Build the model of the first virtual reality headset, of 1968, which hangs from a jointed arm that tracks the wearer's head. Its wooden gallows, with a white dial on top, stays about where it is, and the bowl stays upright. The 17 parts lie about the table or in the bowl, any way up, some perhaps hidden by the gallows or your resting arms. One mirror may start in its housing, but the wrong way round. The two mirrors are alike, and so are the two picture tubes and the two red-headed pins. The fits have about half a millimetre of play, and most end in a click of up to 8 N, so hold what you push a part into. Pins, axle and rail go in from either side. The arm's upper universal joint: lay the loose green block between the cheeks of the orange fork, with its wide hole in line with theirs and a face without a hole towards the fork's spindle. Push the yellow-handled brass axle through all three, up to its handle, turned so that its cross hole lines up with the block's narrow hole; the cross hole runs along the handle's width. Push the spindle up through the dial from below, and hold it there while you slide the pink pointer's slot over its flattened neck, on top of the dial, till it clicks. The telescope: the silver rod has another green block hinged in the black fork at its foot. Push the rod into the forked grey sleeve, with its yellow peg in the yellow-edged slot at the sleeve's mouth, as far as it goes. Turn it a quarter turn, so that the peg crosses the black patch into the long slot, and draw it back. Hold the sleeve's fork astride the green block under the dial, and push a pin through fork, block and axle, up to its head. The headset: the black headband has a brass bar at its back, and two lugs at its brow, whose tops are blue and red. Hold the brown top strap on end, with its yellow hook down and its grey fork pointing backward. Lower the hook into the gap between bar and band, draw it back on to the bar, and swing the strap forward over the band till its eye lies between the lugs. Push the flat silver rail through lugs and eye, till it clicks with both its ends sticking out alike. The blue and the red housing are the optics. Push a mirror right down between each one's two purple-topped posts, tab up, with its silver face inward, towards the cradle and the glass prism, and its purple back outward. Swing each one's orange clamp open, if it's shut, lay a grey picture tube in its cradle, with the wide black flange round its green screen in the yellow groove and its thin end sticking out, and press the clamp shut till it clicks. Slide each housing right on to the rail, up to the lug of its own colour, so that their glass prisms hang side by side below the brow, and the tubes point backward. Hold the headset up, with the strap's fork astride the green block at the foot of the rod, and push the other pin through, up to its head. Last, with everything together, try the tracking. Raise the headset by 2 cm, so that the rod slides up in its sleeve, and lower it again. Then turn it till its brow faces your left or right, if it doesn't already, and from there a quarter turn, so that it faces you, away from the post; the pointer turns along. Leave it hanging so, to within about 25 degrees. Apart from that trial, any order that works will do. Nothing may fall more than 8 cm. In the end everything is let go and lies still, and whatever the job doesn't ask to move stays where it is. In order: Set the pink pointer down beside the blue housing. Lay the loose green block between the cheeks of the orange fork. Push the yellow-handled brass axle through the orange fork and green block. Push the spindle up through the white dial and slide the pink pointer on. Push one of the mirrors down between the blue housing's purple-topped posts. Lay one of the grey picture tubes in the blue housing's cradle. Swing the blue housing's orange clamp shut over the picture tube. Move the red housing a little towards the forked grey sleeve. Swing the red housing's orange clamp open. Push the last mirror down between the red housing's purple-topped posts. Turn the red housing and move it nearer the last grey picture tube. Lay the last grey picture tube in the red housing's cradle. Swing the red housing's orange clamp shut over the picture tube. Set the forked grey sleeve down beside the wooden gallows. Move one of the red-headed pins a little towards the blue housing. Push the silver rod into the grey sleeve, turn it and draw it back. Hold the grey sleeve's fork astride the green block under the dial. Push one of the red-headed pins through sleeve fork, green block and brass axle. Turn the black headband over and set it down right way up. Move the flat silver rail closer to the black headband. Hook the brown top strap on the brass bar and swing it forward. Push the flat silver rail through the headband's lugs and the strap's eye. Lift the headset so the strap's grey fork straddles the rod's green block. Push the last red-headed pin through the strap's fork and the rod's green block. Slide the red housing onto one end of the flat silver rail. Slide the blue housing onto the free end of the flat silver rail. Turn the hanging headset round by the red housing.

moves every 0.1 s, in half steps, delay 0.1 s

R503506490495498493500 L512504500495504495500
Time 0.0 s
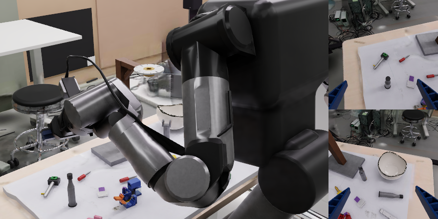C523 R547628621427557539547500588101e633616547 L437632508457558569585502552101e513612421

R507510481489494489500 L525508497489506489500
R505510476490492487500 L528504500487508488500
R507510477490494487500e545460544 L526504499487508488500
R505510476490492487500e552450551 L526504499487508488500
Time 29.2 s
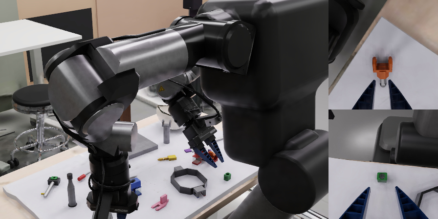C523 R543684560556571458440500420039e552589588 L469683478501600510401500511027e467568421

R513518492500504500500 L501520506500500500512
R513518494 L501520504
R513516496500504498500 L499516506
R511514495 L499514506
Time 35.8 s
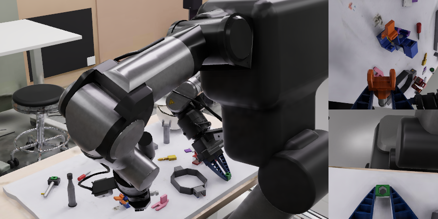C523 R550693555555570455437500422020e557595588 L486677509504576565487436575022e475578416

L510496515510514513490
R496490501 L505498509505508509490
R494478503 L505496509505508509490
R489470505500500502490 L507496511507510509490
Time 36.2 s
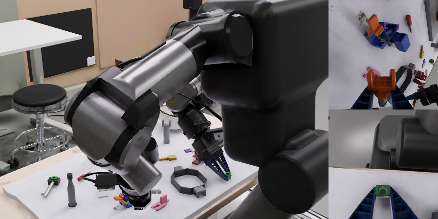C523 R550691556556571456437501422020e557594589 L488677512503571570501430571022e477581415

R490468503 L507496511507510507490
R490468503 L505496509507508509490
R490476501 L501496506505506507490
R492476497501498508490 L503498506505506507490
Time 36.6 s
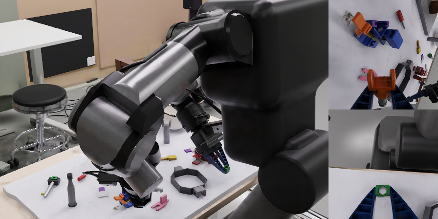C523 R549687557555571456437500422020e558590592 L489676514504569573509427568022e479582415

R493472491500496512490 L503498508505508509490
R491466493500494514490 L507496509507506507490
R489468493500496514490 L505496509507508509490
R491468493500496512490 L505498507507508509490
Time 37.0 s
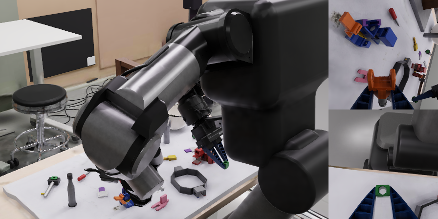C523 R548682556550576458439496421020e560584597 L490675515504566575517425564022e481584414

R493472493500496512490 L503498508505506509490
R491472491500496514490 L503498506505506509490
R491470489502496514490 L505496509507508509490
R491468489502494514490 L505498509507508509490
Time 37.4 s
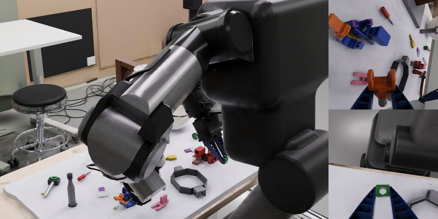C523 R546676554544581461442492419020e563577602 L491675517504562578526424559022e484587413

R491468489500494514490 L505498511507508511490
R491468489500494514490e522482517 L505496511507508511490
R495476491501496510490e521492513 L503496506505504507490
R495478489501496510490 L503498506505504507490
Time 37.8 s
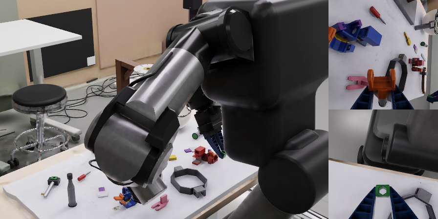C523 R545671553538585463446488416020e566573605 L492674519504559581534423554022e486589413

R493476489502496512490 L505498509507506511490
R488470486502494516490 L505496509507508511490
R489468489502494516490 L505496509507508511490
R489470489502494514490 L503496508507508511490
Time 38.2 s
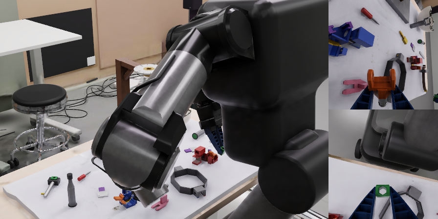C523 R544667551531589466450485414020e569569607 L493673521505556583542424549022e489591413

R485474488502494514490 L507496511507506511490
R481476488502494516490 L505498511508506513490
R481474488502492518490 L507496511508508513490
R483474488504492517490 L505498509506508513490
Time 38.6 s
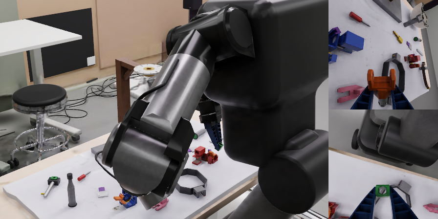C523 R541662549522593469456481412020e570565608 L495673524505551586551425542022e493594413

R487480490502494512490 L503496508507506509490
R481484490502494512490e502496500 L503498508507504509490
R475486489504494515490 L503498508506506513490
R476486485504494515490 L507496509506506513490
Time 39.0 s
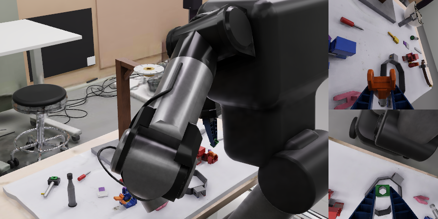C523 R537659548513595473462480410020e570563608 L496672526505547588559428536022e496597413

R478486485502492514490 L505496511508506513490
R479488487502492512490 L505498509507506511490
R477492487504494513490 L503498506505504511490
R474494487504494513490 L503496506507504511490
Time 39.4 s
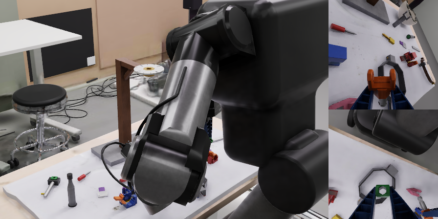C523 R531657546504597477468480407020e569562608 L497671528505543590568432529022e501600413

R474494487502492512490 L505496509507504511490
R474494487504492513490 L503498508507504511490
R474494487504494513490 L505498509507506511490
R481494488503494508490 L501500504505504509490
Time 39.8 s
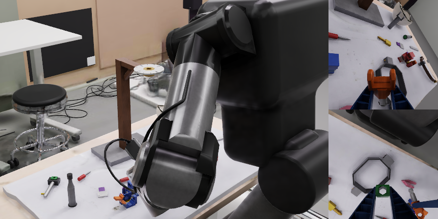C523 R526657544497598480474480406020e566562606 L498670530505539592573436523022e504602414

R481496490503494508490 L501498506505502509490
R475496489505494511490 L503498506505502511490
R475496487507494511490 L505498509507504511490
R475494487507492511490 L505498507507504511490
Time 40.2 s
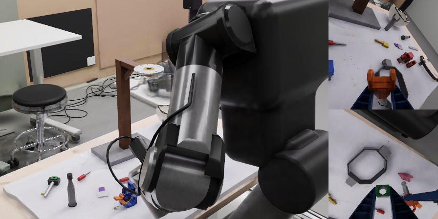C523 R520656542489598484479482404020e563562605 L500670532505535594579441517022e508605415

R475494487505492511490 L503498508507504511490
R481496492503496508490 L501498504505502509490
R481498492505496509490 L501498506505502509490
R477496489507494509490 L503498506505504511490
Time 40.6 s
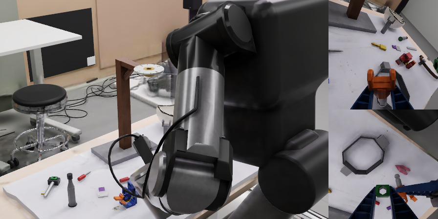C523 R516655541483598486483484403020e560562603 L500669533505532595583446513022e511607417

R475496487507492511490 L505498509506504513490
R475496489507492511490 L503498508506504513490
R477498491509494509490 L503498506507504511490
R485500492507496507490 L501498504505502509490
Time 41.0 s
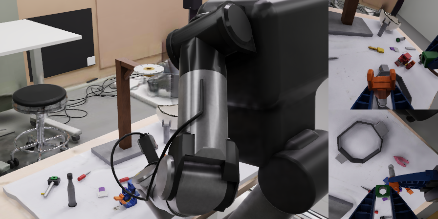C523 R510655539475596491489488401020e557563601 L501669535506528596588453508022e515609418

R485500492505494507490 L501498504503502506490
R485500494505494507490 L503500504503502508490
R483498494505496507490 L503500506505502509490
R485498494505496507490 L503498506505502509490
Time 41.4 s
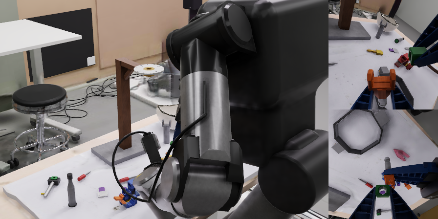C523 R506654538470595493493491401020e554564599 L502668537506525597591458505022e517610420

R487500494505496507490 L499498504503502506490
R489500495505496505490 L502498502503502506490
R491500495504496502490 L501500504503502506490
R491500495503498504490 L499500504503502506490
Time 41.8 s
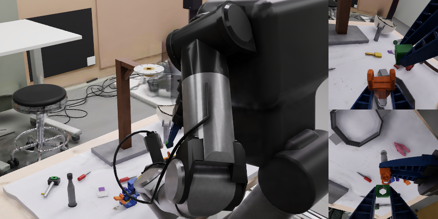C523 R502654537466594496496494400020e551565597 L503668538507522597593463502022e518612421

R492500497503498504490 L500500502
R497500496 L500498502501500504490
R499504496502498500490
R497506496504496502490
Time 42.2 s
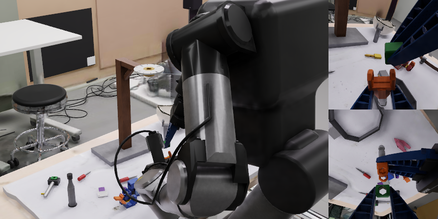C523 R500654536463593497497496400020e550565596 L503668539507521598594465501022e519612422

R499510496
R500510498502498502490
R500510498504498502490
R501510496
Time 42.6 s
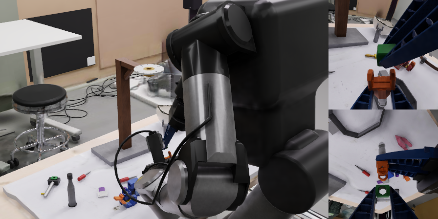C523 R499655536460592498499498400020e549566595 L503668538507521597594466501022e520612422

R501510494502498502490
R499510496
R503512494502498500490
R501508496
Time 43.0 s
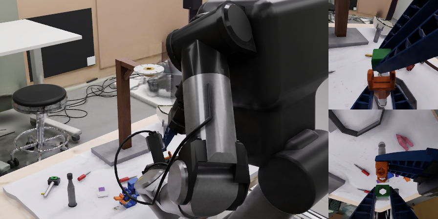C523 R498657536458591499500499400020e548568594 L503668538507521597594466501022e520612422

R504504499
R504502501
R504502499
R504502499
R504502499
R504502501
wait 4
R498498502500498502490
R498494504
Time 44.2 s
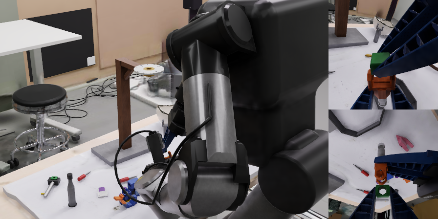C523 R498657535458591499501500400020e548568593 L503668538507521597594466501022e520612422

R498494504502498502490
R498498502
R498502502
R500506500
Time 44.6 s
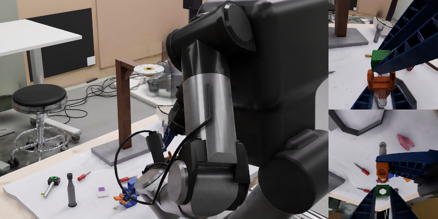C523 R498657536457590500502500400020e549569594 L503668538507521597594466501022e520612422

R500506500e508516503
R502508498e510518503
R500508498
R500508500
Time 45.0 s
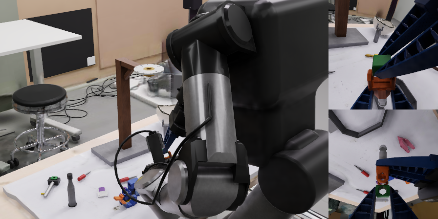C523 R499658536458591500502500400020e549571594 L503668538507521597594466501022e520612422

R502508500
R502510500
R500506500
R500506498
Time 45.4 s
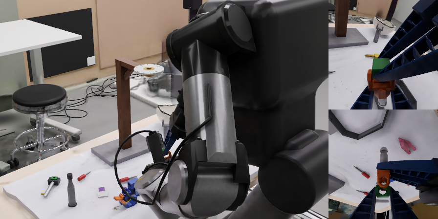C523 R499660536457591500502501400020e550572594 L503668538507521597594466501022e520612422

R500508498
R502510498e510518503
R502506498e510518503
R500506498
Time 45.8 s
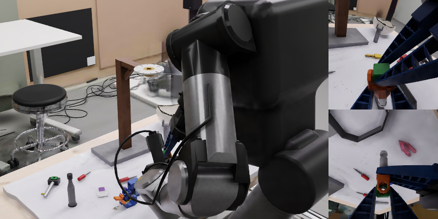C523 R500662536458591500502501400020e551574594 L503668538507521597594466501022e520612422

R500506500
R500508500
R500506500
hold
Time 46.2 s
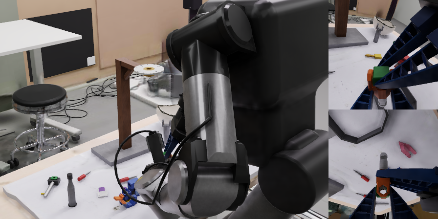C523 R500663536457590500502501400020e551576594 L503668538507521597594466501022e520612422

hold
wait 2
R500500500500500502514
R500500500500500500511
R502500500498500500509
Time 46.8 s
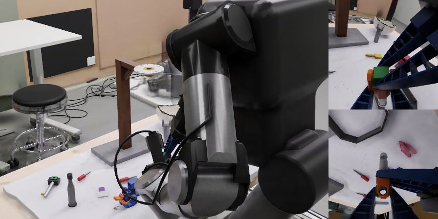C523 R500663536457590500502500400025e552576594 L503668538507521597594466501022e520612422

hold
hold
hold
R510478499
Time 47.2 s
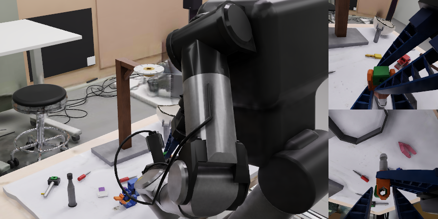C523 R500663536457590499502500400030e552575595 L503668538507521597594466501022e520612422

R520456499
R512466502
R500488502
hold
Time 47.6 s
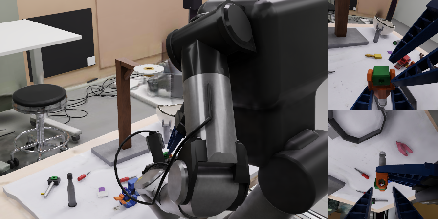C523 R503658536457590499502500400030e553573596 L503668538507521597594466501022e520612422

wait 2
R505494507492514499508
R510490513484530498508
R514490516480534497505
R514490514480534497500
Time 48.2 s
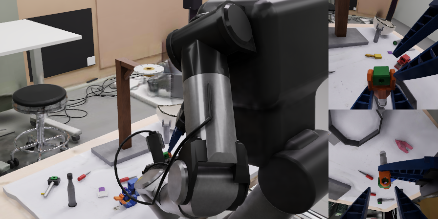C523 R504656538457590498488492401037e556574598 L503668538507521597594466501022e520612422

R516492516480534495500e526496517
R516492516480534495500e524492517
R514492520482534498500
R512492518480534497500
